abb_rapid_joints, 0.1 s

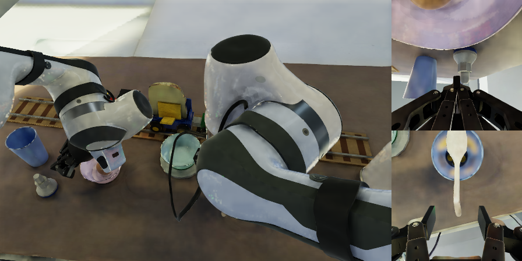R joints 19 -14 31 -130 8 117 63, 291 -26 178, 0 -2 -100, -27 -96 1, 55. L joints -29 -2 1 -143 42 101 30, 362 428 83, -14 78 -61, -98 -21 -3, 1. Camera 9 2 705, 63 8 -77, 9 -100 -3
T_ROB_R: MoveAbsJ [19.0,-13.6,31.1,-130.4,7.7,117.4,62.6], vmax, fine, tool0;
T_ROB_R: g_MoveTo 55.4;
T_ROB_L: MoveAbsJ [-29.1,-2.2,1.4,-142.9,41.9,101.2,30.1], vmax, fine, tool0;
T_ROB_L: g_MoveTo 0.6;

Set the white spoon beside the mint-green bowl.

T_ROB_R: MoveAbsJ [18.8,-13.3,31.3,-129.7,7.1,116.7,63.4], vmax, fine, tool0;
T_ROB_R: g_MoveTo 55.6;
T_ROB_L: MoveAbsJ [-29.2,-3.1,0.8,-143.0,39.3,99.1,31.4], vmax, fine, tool0;
T_ROB_L: g_MoveTo 0.0;
